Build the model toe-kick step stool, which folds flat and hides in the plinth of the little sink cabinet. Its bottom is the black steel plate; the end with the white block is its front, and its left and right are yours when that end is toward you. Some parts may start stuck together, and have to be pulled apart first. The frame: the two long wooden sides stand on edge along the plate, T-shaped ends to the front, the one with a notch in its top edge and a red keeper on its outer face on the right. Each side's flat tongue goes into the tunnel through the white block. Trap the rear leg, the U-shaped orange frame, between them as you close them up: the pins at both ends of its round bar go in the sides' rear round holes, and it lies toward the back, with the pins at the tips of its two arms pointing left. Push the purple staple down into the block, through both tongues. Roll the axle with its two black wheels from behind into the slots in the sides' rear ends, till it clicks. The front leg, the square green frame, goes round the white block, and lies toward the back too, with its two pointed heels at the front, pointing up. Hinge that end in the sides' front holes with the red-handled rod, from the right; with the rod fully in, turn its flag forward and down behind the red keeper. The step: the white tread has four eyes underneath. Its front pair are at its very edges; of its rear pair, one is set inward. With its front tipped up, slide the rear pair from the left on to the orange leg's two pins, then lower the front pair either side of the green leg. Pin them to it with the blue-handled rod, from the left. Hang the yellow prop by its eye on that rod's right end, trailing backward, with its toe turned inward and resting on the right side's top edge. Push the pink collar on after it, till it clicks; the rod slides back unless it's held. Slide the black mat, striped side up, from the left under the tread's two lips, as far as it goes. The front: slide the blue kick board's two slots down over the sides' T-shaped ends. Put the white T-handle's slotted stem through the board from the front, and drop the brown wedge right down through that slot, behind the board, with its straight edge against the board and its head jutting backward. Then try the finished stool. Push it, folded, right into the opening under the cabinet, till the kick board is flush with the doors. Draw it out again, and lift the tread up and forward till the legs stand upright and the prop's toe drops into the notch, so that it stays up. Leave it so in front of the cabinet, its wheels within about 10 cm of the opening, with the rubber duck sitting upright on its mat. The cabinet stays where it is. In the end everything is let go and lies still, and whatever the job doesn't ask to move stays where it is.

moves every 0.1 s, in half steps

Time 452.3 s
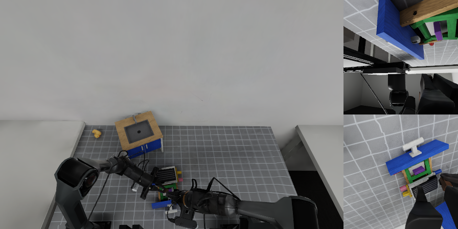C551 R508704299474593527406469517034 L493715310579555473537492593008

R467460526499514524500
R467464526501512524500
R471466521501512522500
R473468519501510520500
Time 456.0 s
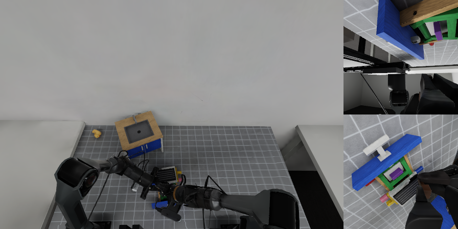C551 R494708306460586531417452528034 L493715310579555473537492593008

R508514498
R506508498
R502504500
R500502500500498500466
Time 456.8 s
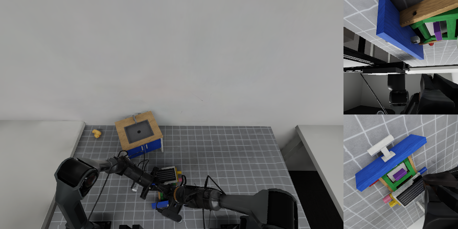C551 R495710306461587530416453528011 L493715310579555473537492593008

R500500500500500500489
hold
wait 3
L500500500500500500519
L500500500500500500519
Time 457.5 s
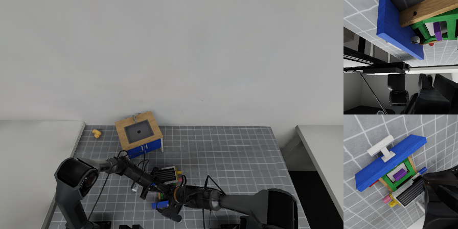C551 R495710306461587530416453528011 L493715310579555473537492593019

L500500500500500500513
hold
hold
hold
L480488507
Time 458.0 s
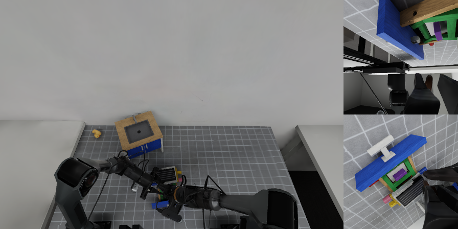C551 R495710306461587530416453528011 L493715310580554473537492593026

L459474514
L436492509
L424516498500502504500
L444522493
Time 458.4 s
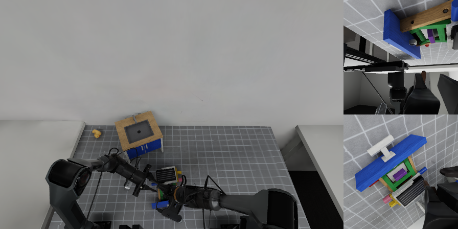C551 R495710306461587530416453528011 L484714312580554475535491593026

L449534481
L445544473
L450544470
R498500502498504502490 L450546464
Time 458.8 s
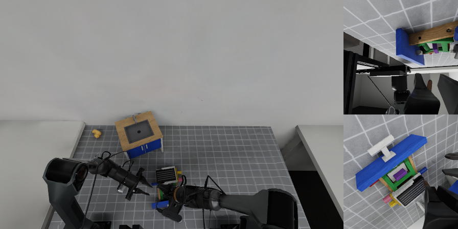C551 R495710306462587530416453528011 L476718309580554475535490593026

R500500502496508502490 L452544460
R500500504494512502490 L454542458
R500500504494512502490 L464536468
R500504506488524503490 L477526479
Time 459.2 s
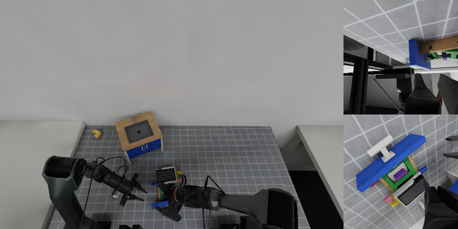C551 R495710306462588530417453532011 L471722305581553475535490593026

R502508508482534503490 L487518487
R504510510480544503490 L491514488
R504508510478546503490 L491514488
R504510510478548503490 L492514490
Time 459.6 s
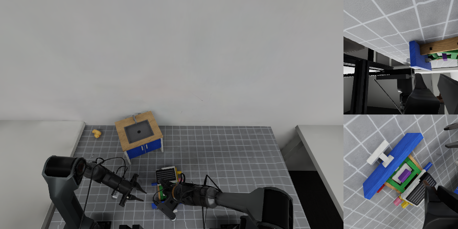C551 R496711308468590529427457553011 L470723305581554475536489593026

R504510510478548503490 L492514490
R504510508478548505490 L494510492
R506508508478548505490 L498506496
R504508506480548503490
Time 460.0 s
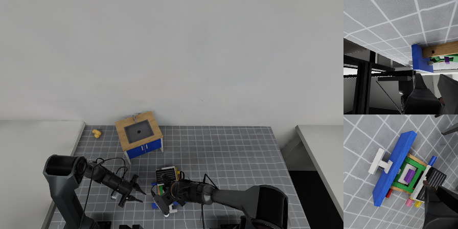C551 R496712309473593527444463574011 L469724304580555474537491592026

R504508506480548503490
R504510506480550503490
R504508506480550503490
R504508504480550503490
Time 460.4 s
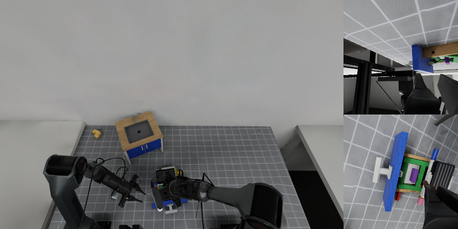C551 R497713310479595524466470589011 L469724304579555474537491592026

R504508504482548503490
R504508502482548503490
R504510502482550501490
R504508502482550501490
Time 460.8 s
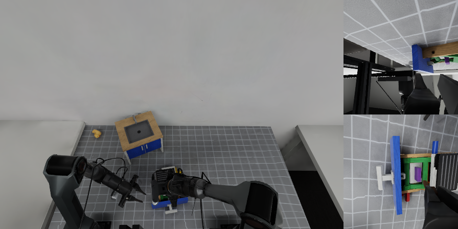C551 R497715311484597520491479597011 L469724304579555474537491592026

R504508502482550501490
R504506500488534501490
R502504500492518500490
R500502500496508500490
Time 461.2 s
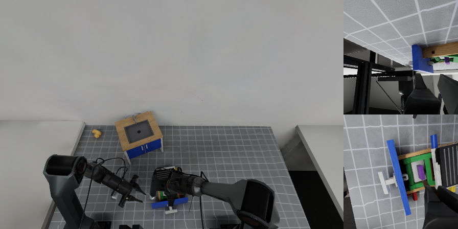C551 R498715311487598517507484598011 L469724304579555474537491592026

hold
hold
hold
R500502500494518500490
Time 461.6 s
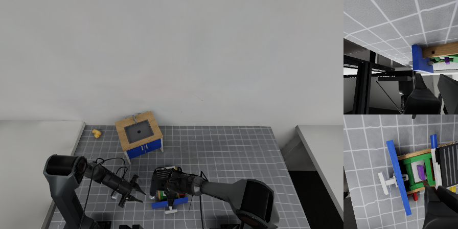C551 R498716311487598516509485598011 L469724304579555474537491592026

R502504500490532500490
R504506500488542501490
R504506500486546499490
R504506500486548499490
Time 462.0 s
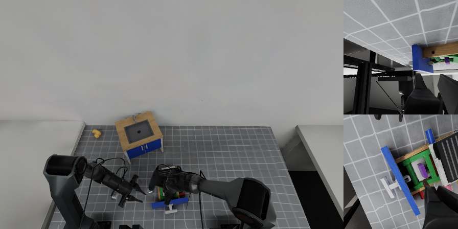C551 R498716311491599512532491595011 L469724304579555474537491592026

R502506498486548499490
R502506498486546497490
R502506498486546497490
R504504496486546497490
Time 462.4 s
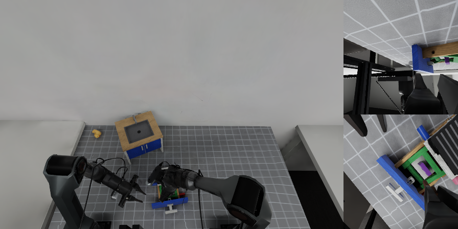C551 R498717311494600507555498583011 L469724304579555474537491592026

R504504496486546497490
R504504496488546495490
R502504496488548495490
R502504494488548495490
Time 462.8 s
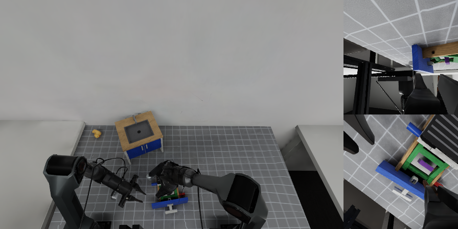C551 R498718311498600501576501565011 L469724304579555474537491592026

R502504494488548495490
R502504494488546493490
R504504494488546493490
R504504494488546493490
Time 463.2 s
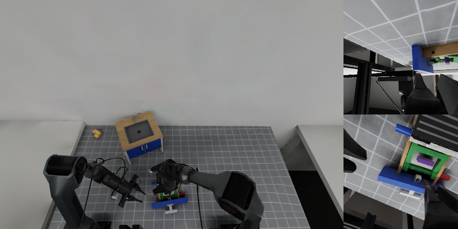C551 R498719310501600494590502543011 L469724304579555474537491592026

R504504492488546491490
R502510492488540493490
R501514490490532493490
R502514492494524494490
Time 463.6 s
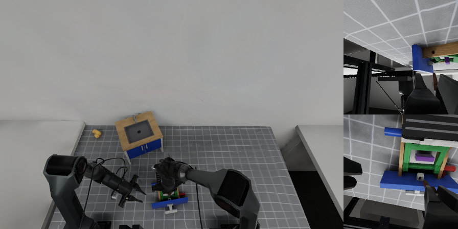C551 R498720309503599488597500522011 L469724304579555474537491592026

R502514494496514496490
R502516494498506498490
R502518496
R502514496
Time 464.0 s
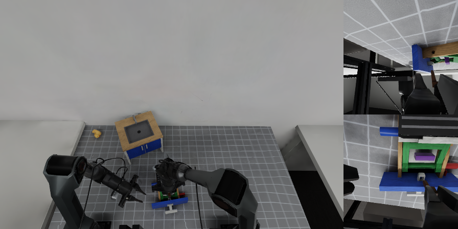C551 R499722309504599486598499518011 L469724304579555474537491592026

R504512496
R504508496
R504506496
R502506496
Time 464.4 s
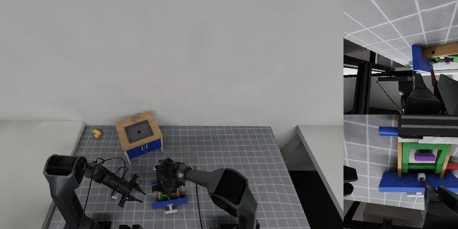C551 R499723308504599486598499518011 L469724304579555474537491592026

R502506496
R502504498
hold
hold
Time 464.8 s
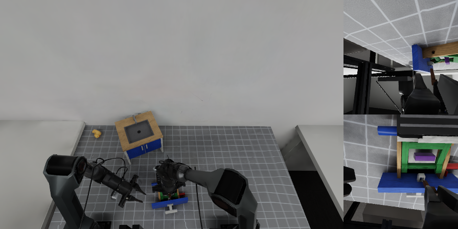C551 R499723308504599487598499518011 L469724304579555474537491592026

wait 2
R498504498
R498506496
R498508496
R496510494
R496506494
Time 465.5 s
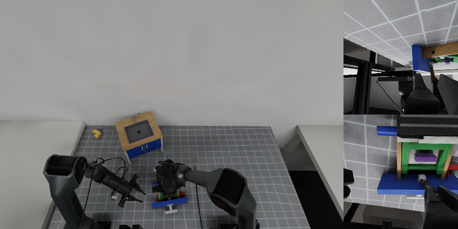C551 R499725308504599486598499518011 L469724304579555474537491592026

R498504496
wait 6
R498502496
R496506494
R498506496
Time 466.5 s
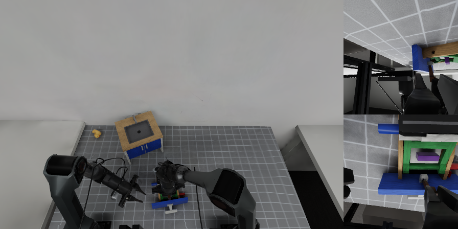C551 R499726307504599487598499518011 L469724304579555474537491592026

hold
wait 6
R500504500
R500510500
R500514500
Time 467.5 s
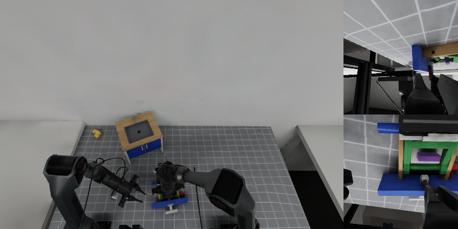C551 R499727307504599486598499518011 L469724304579555474537491592026

R500516500
R500516500
R500516500
R498518502
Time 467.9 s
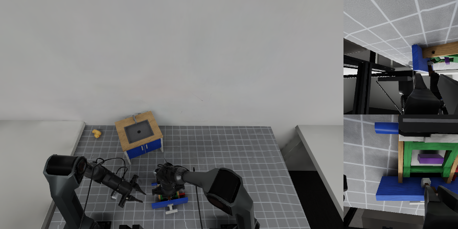C551 R499730307504599486598499517011 L469724304579555474537491592026

R498518500
R500518500
R500518500
R500512500
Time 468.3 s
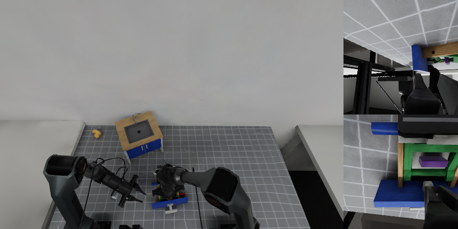C551 R499732307504599486599498517011 L469724304579555474537491592026

R500512500
R498516500
R498516500
R500514502
R500514500
R498514500
R498514502
R498514502
R498512502
R498512502
R500512502
R500512500
R500514500
R498512500
R498512502
R500512502
R498512500
R498512500
R500514500
R500512502
R498506502
R498500500
R500502500500500500517
R500502500500500500517
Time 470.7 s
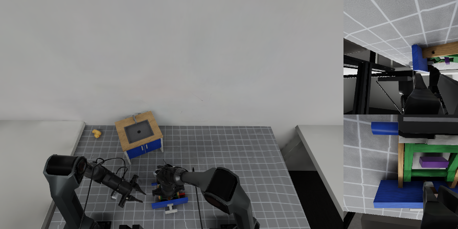C551 R499733307504599486599499517020 L469724304579555474537491592026

R500502500500500500513
hold
R500496500
R500496500
R500496500
R498478502
R498460506
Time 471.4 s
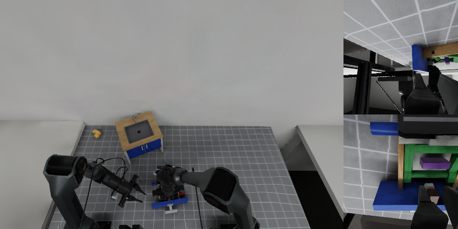C551 R499733307504599486599499517027 L469724304579555474537491592026

R498446508
R497438510
R499456510
R500474508
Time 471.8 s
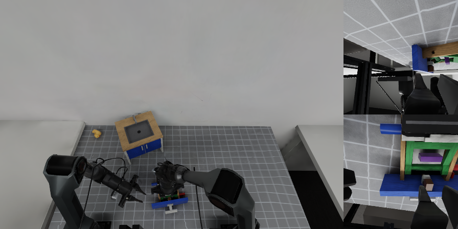C551 R498726307503599486598499518027 L469724304579555474537491592026

R500486506
R500488506
R500488506
R500490506
